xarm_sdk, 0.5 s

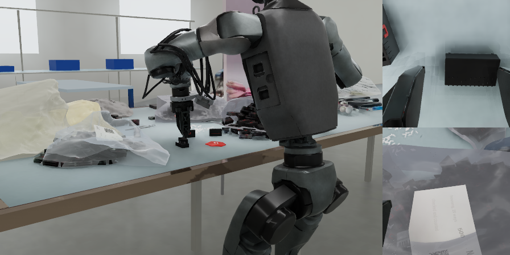R 243 -272 184, 73 33 -60, 40 -92 -2, 82. L 266 87 26, -5 -6 -100, -90 44 2, 47. Camera -640 752 242, 78 -60 -18, -61 -79 0
right.set_servo_cartesian([243.0, -271.9, 184.5, -177.7, -53.2, 21.7])
right.set_gripper_position(849)
left.set_servo_cartesian([266.2, 86.9, 25.7, 179.1, -4.4, -116.0])
left.set_gripper_position(489)

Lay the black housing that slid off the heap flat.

right.set_servo_cartesian([243.1, -271.8, 184.7, -177.8, -53.2, 21.8])
right.set_gripper_position(850)
left.set_servo_cartesian([286.0, 68.1, 40.3, 180.5, -16.0, -110.8])
left.set_gripper_position(497)
